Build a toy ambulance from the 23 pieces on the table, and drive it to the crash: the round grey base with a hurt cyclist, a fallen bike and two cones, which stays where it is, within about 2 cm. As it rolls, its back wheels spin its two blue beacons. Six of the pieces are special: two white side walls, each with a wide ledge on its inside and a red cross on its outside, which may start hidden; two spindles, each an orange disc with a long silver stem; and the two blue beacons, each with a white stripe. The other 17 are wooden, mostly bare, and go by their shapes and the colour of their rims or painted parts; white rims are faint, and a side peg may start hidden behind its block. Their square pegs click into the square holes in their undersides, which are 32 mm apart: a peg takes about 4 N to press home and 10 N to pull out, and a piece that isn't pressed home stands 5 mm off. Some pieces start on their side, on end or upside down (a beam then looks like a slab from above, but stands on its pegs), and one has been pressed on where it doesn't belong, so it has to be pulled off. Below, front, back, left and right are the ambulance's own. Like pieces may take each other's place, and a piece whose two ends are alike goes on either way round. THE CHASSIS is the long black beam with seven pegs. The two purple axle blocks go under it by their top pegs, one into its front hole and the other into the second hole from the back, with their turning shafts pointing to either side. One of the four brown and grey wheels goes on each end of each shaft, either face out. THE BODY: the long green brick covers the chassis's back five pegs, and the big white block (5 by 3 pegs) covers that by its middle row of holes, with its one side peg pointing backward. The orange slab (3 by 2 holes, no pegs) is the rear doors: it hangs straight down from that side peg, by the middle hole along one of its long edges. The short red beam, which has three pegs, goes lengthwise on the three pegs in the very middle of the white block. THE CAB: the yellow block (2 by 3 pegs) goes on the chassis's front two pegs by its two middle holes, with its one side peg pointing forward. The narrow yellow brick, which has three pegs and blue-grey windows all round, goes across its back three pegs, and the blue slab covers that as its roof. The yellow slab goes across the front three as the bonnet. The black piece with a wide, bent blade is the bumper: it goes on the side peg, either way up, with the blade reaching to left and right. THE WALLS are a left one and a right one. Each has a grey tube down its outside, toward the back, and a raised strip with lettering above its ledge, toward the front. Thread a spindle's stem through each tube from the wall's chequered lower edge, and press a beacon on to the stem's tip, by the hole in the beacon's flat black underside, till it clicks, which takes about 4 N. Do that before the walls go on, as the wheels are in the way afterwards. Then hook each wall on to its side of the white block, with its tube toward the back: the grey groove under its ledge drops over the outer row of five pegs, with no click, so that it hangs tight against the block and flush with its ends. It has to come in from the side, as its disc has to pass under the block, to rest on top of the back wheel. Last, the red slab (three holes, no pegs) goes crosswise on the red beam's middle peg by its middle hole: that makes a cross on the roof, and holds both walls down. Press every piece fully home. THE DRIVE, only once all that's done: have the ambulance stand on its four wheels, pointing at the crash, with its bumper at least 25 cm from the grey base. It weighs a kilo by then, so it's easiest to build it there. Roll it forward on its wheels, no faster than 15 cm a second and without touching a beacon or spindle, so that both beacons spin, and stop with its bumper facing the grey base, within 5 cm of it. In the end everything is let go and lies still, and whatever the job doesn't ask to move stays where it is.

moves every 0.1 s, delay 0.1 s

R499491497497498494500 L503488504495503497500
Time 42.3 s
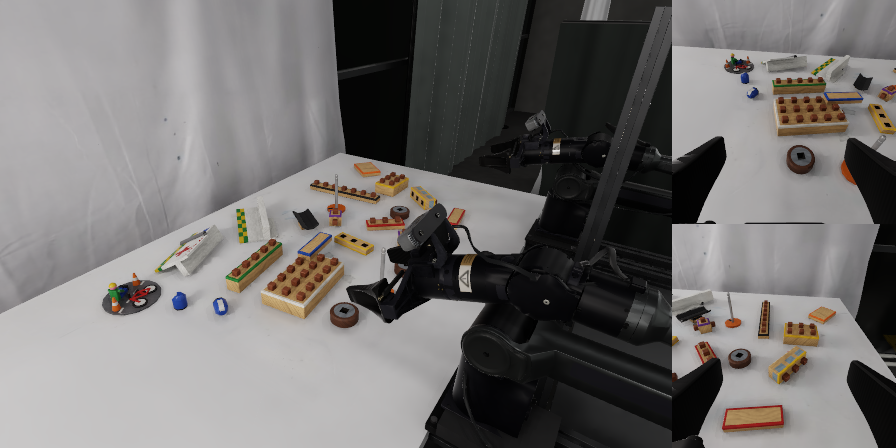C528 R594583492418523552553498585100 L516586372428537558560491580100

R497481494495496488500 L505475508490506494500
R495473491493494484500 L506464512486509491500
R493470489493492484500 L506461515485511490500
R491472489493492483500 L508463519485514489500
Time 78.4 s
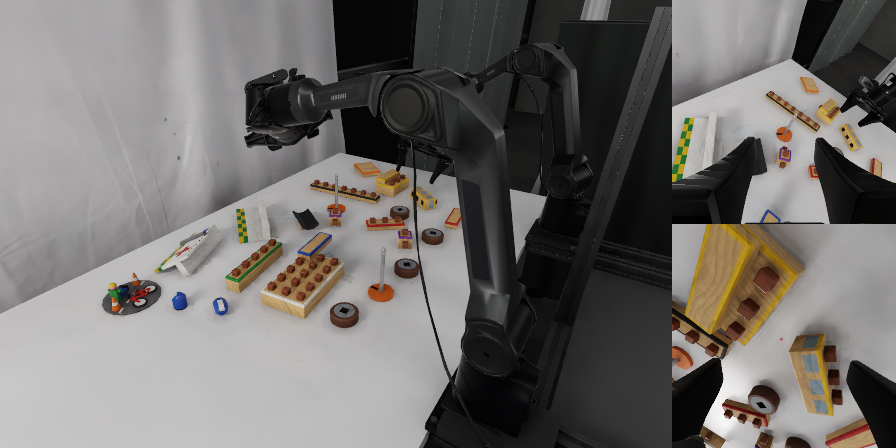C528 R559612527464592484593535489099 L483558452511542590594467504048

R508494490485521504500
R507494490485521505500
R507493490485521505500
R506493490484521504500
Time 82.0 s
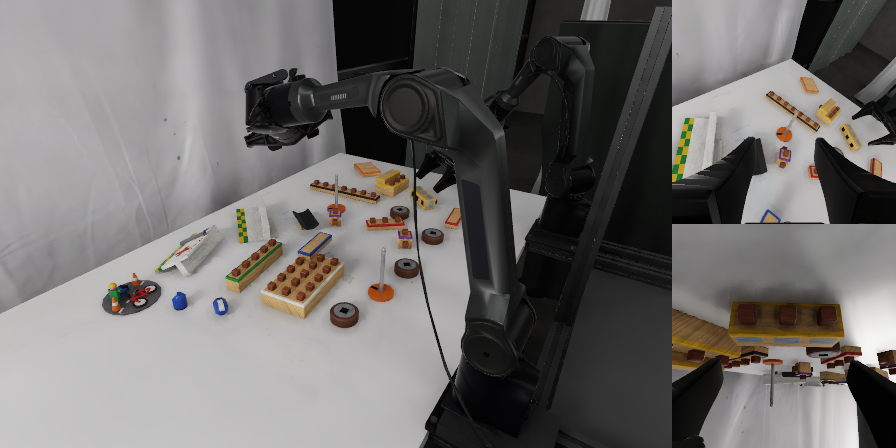C528 R565612517431570481527500404099 L483558452511542590594467504048

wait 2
R498503500
R497505499
R496508499
R498506500
R499504502
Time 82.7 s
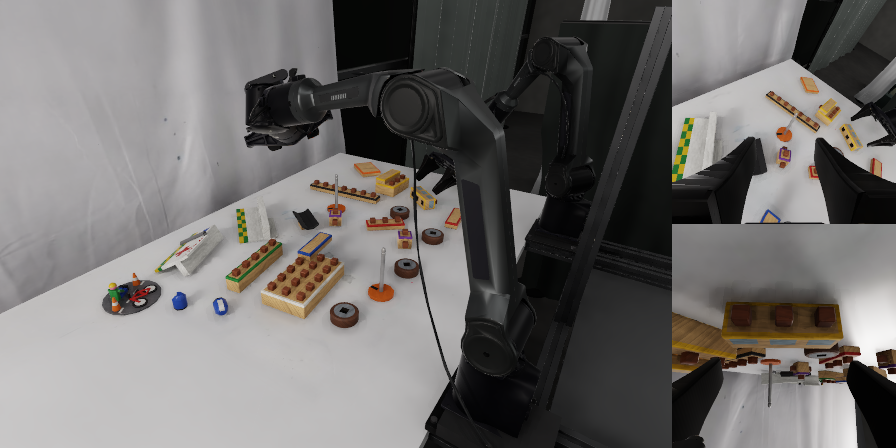C528 R564613516431569479528499404099 L483558452511542590594467504048

R500503503
R500503503
R501503503
R501502503
R501502502
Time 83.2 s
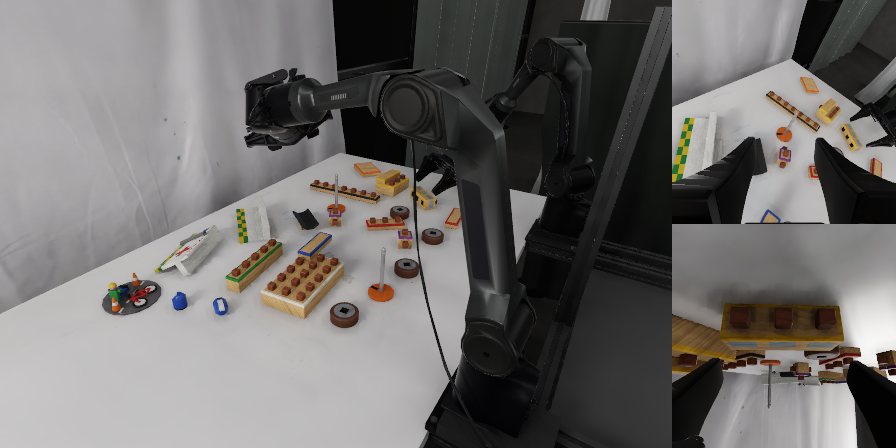C528 R564614516431569480527499404099 L483558452511542590594467504048

hold
hold
hold
hold
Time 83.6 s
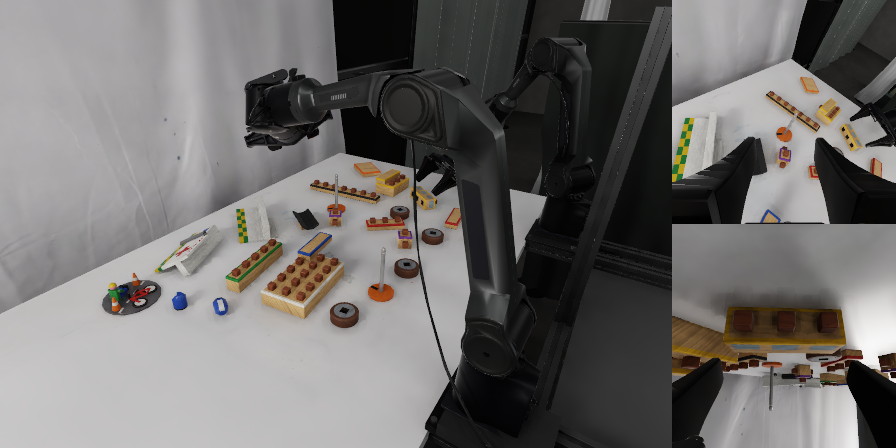C528 R564614517431570481527500404099 L483558452511542590594467504048

R497507500
R495512500
R495515500
R495513500
R496510500
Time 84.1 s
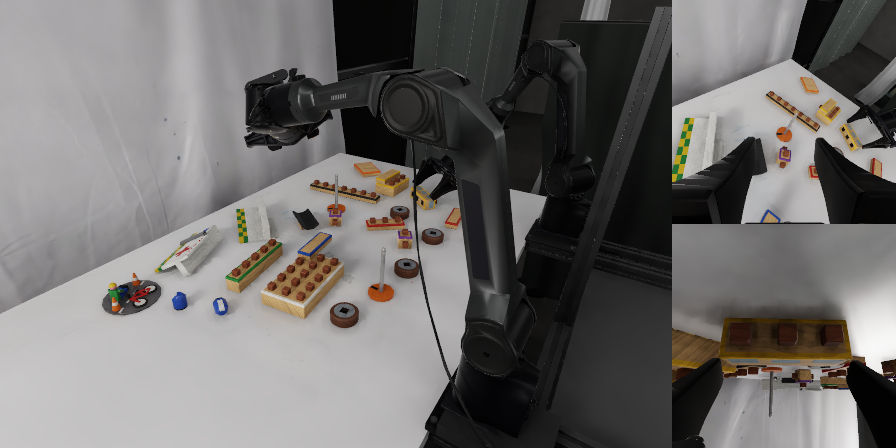C528 R563618517431570480527499404099 L483558452511542590594467504048

R496508499
R497508499
R497508499
R497508500
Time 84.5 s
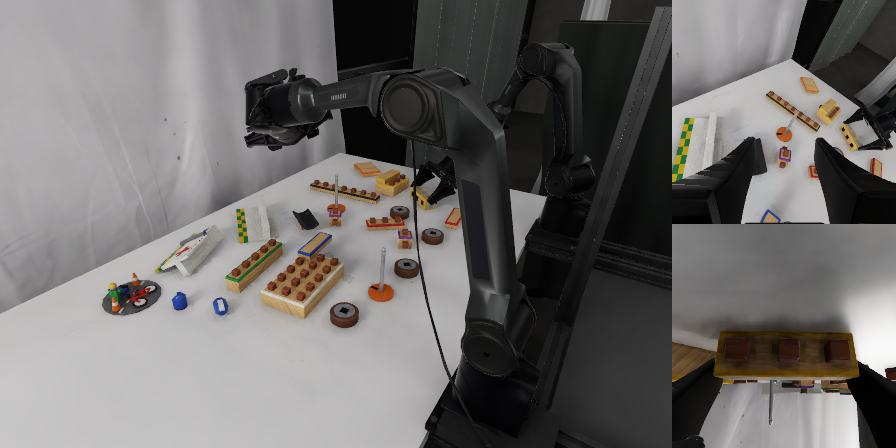C528 R562621516431570480527500404099 L483558452511542590594467504048

R498505500
R499503500
hold
hold
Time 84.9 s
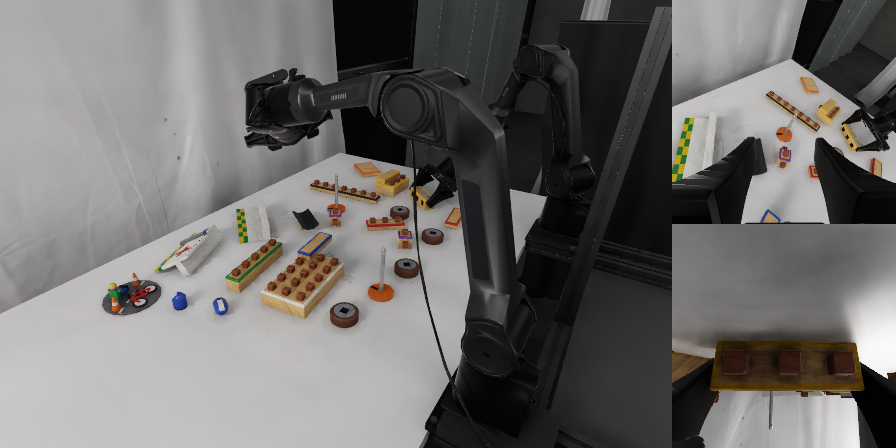C528 R561623516431570481527500404099 L483558452511542590594467504048

R500500500500500499460
R500500500500500499460
R500499500500500500460
R500499500501499500460
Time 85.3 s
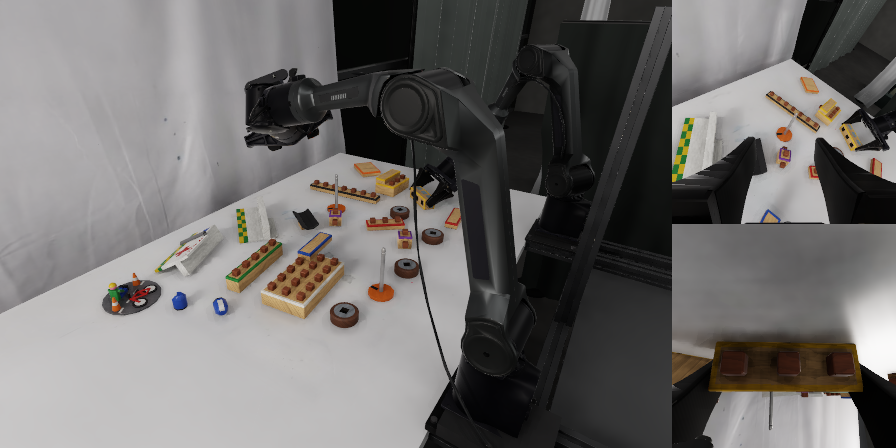C528 R561623516431570481527500404095 L483558452511542590594467504048

R500500500501499500460
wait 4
R500487499
R499474499500500500490
R502469500505496498490
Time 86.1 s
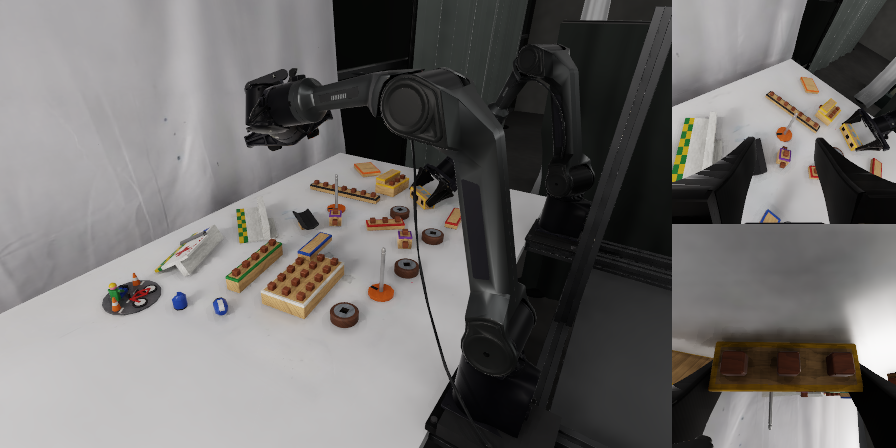C528 R561621516432571481527500404095 L483558452511542590594467504048

R505470501509492497490
R507478503514487495490
R509485504515486494490
R509491507517485493490
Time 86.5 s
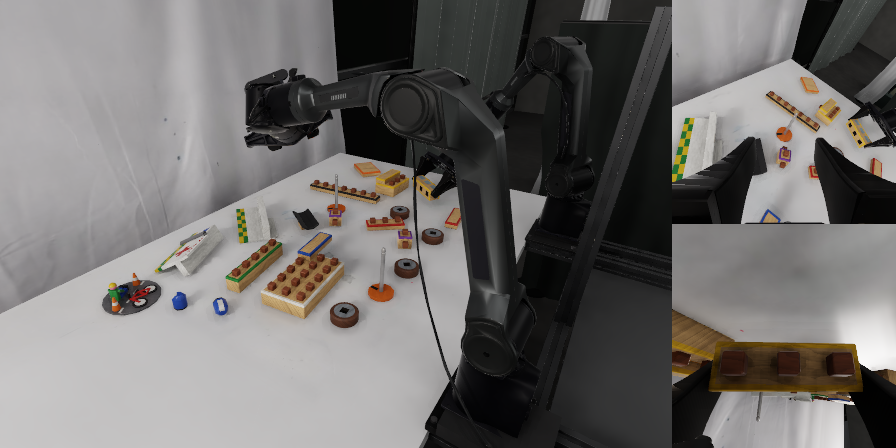C528 R564614516439577482539509408095 L483558452511542590594467504048

R510493510517486493490
R510494513518486492490
R510494515519487492490
R509494517519487492490
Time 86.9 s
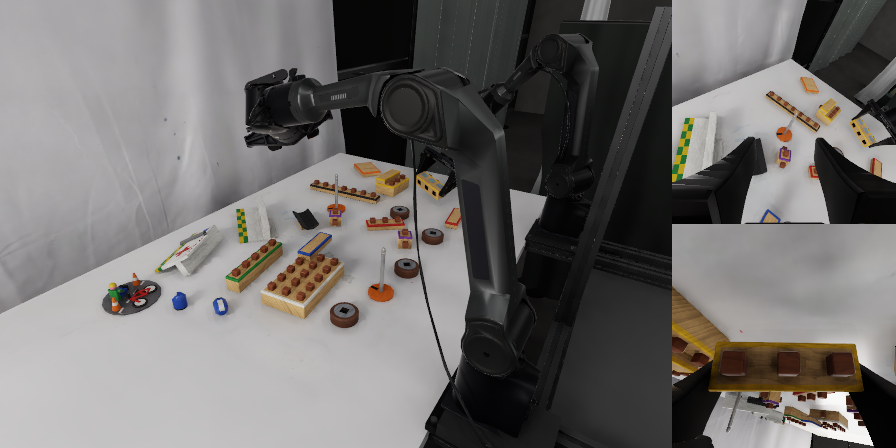C528 R568614517449585486555520419095 L483558452511542590594467504048

R509494518519487493490
R508493519519487493490
R508492519520486493490
R507491521520486493490
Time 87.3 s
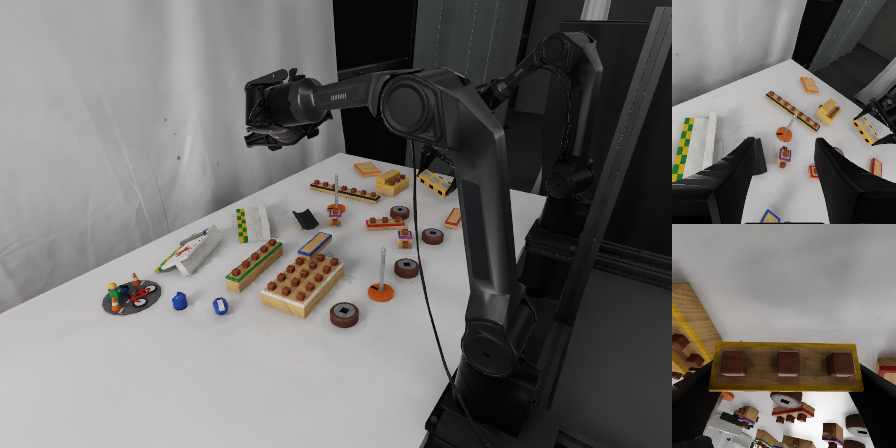C528 R571614520459591494570527434095 L483558452511542590594467504048

R506490522520486493490
R505490523520486493490
R504489523520486494490
R502488524520486494490
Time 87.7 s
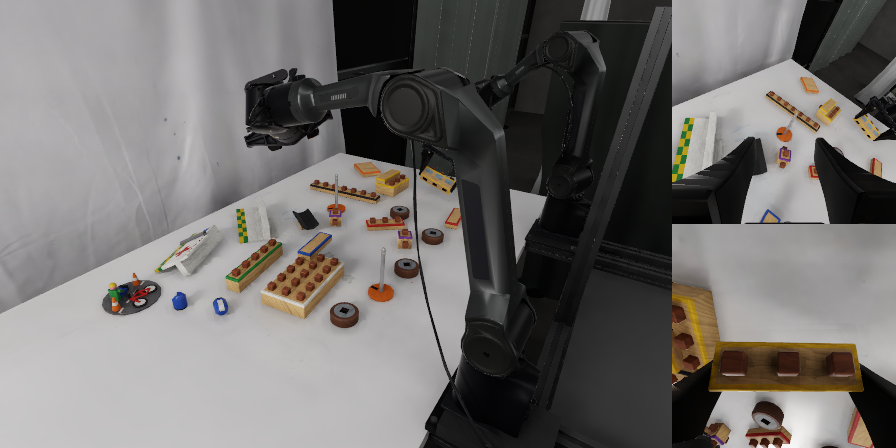C528 R574614524467594504581530450095 L483558452511542590594467504048

R501487525521486495490
R499485525521486495490
R497484525521485495490
R495484524521485495490
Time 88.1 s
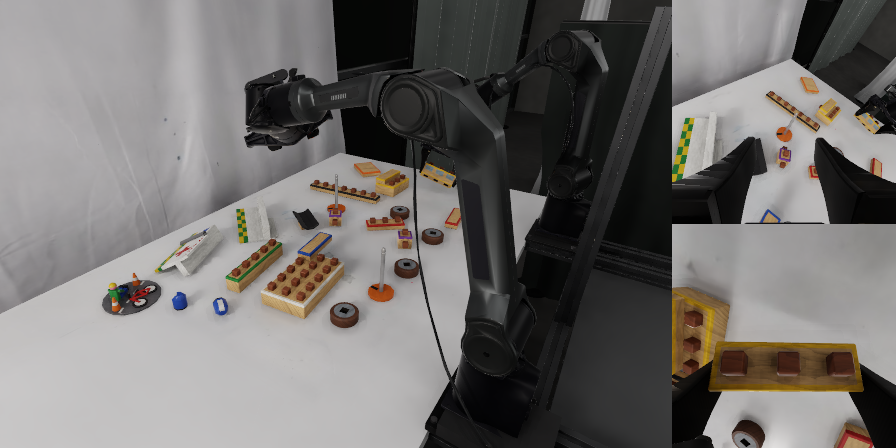C528 R575613529473595517590531470095 L483558452511542590594467504048

R494484524521485496490
R491482524521484497490
R489482523520484498490
R488482520519484498490
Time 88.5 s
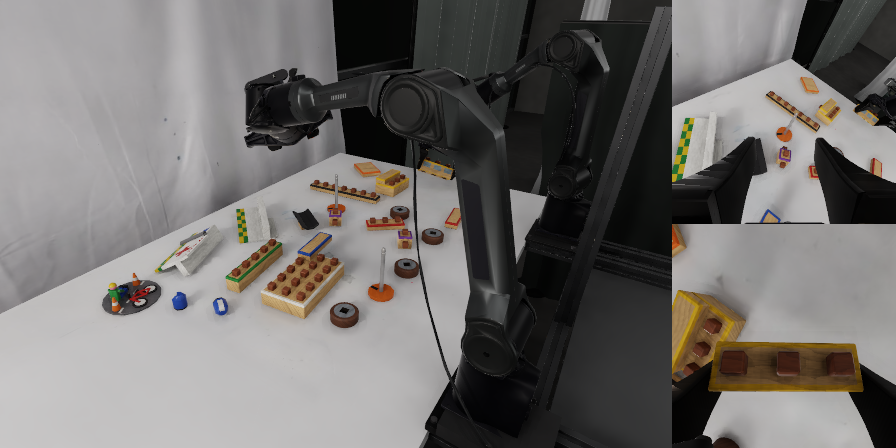C528 R574610536474591532596528496095 L483558452511542590594467504048

R486482518519483498490
R485483515519482498490
R483483513519481498490
R482485510518481498490
